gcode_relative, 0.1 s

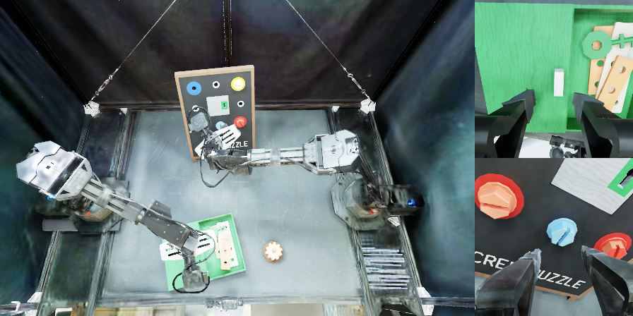R 214 30 159, 81 -1 -59, 31 -84 45, 39. L -160 111 102, 1 2 -100, 25 -97 -1, 36. Camera -286 -20 962, 44 -1 -90, -1 -100 0

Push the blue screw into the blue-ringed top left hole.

T1 G91 G1 X0.3 Y-0.3 Z-1.3 A0.0 B0.0 C0.0 S39.0
T2 G91 G1 X0.0 Y0.0 Z0.0 A0.0 B0.0 C0.0 S35.9
